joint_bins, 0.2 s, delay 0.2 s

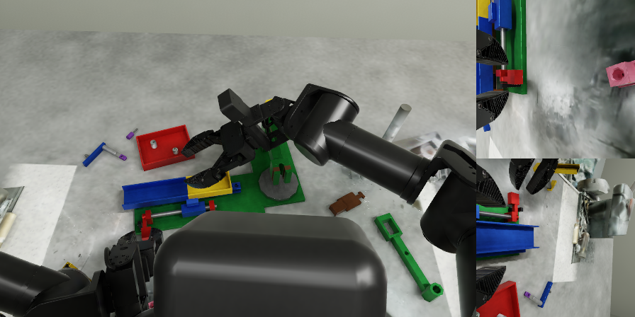R joints -67 -22 76 -80 -42 18 51, 452 149 139, -18 84 -51, 98 21 -1, 73. L joints -96 64 -157 -148 -97 37 -83, 316 236 68, 68 15 -72, -22 98 0, 34. Camera -20 18 833, 59 2 -81, 4 -100 0

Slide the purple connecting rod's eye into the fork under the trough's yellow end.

128 128 128 128 128 128 128 180 126 129 127 127 128 127 128 84
